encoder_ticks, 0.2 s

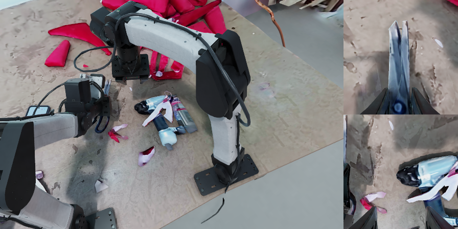R joints 30 106 100 -74 4 43, 339 -45 173, 19 2 -98, -22 -97 -6, 46. L joints -22 94 40 14 2 1, 385 68 67, 70 -32 -64, -41 -91 1, 23. Camera -123 0 709, 48 -18 -86, -36 -93 0
2393,3257,3185,1209,2097,2540,46,1796,3122,2506,2210,2070,2064,23

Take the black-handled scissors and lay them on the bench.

2393,3257,3185,1209,2097,2540,46,1757,3035,2451,2190,2028,2028,0
